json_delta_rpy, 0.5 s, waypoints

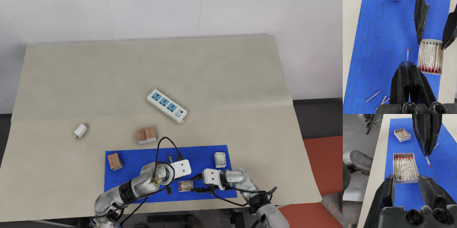R 252 -66 51, -6 88 -47, 100 6 -1, 32. L 282 -20 68, 16 -51 -84, -97 -21 -6, 1. Camera 60 19 1020, 44 -1 -90, 0 -100 1

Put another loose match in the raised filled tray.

{"right": {"position": {"x": -0.2, "y": 0.0, "z": 0.0}, "rotation": {"roll": 0.0, "pitch": 0.1, "yaw": 0.0}, "grip": 0.38}, "left": {"position": {"x": -0.5, "y": -4.1, "z": 5.2}, "rotation": {"roll": -1.4, "pitch": -0.2, "yaw": -1.1}, "grip": 0.00}}
